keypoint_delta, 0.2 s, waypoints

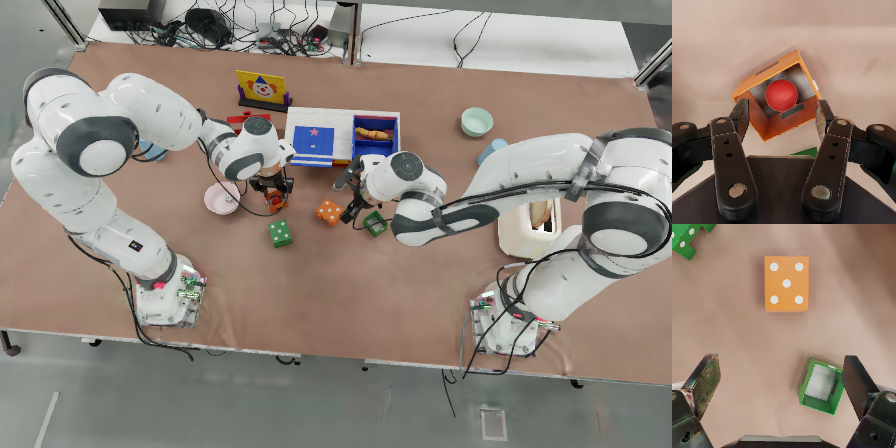R 65 1012 503, -28 94 19, 56 0 83, 85. L -184 1124 598, 0 100 -3, 100 0 -6, 52. Camera 1190, 2 92 40, 100 -2 0

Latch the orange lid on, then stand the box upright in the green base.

R500500500503500504498500496 L485455506499501504499500505
